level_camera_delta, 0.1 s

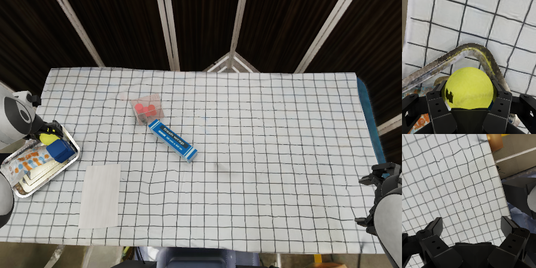R 373 542 49, 0 100 0, -34 0 -94, 85. L -565 802 305, -1 100 -3, 97 1 23, 61. Camera 849, 0 93 37, 100 0 0

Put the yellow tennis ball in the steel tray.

R500500500 L496510511503501499460
